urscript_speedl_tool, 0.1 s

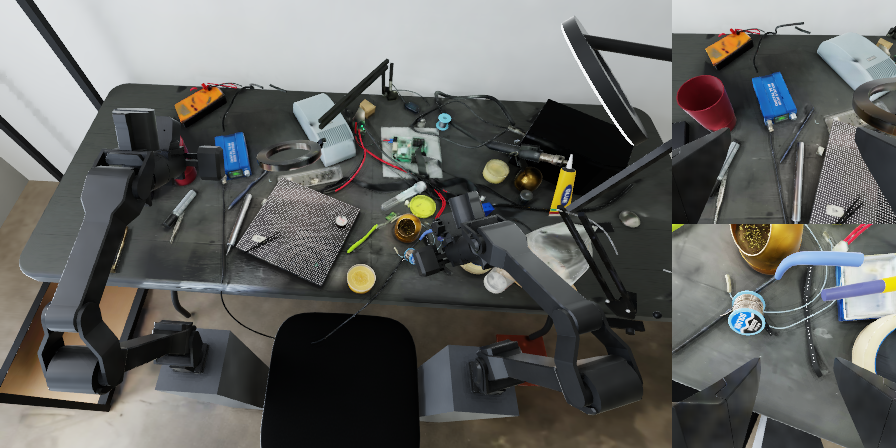R 259 791 363, -10 95 31, 95 0 31, 50. L -300 581 497, 6 62 78, 100 -1 -7, 86. Camera 880, 0 87 50, 100 0 0

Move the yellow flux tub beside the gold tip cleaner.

speedl(in_tool([-0.001, -0.045, 0.035, 0.04, 0.53, -0.12]), a=5) # right
rq_move(108) # right
speedl(in_tool([0.000, 0.000, 0.000, 0.00, 0.00, 0.00]), a=5) # left
rq_move(0) # left
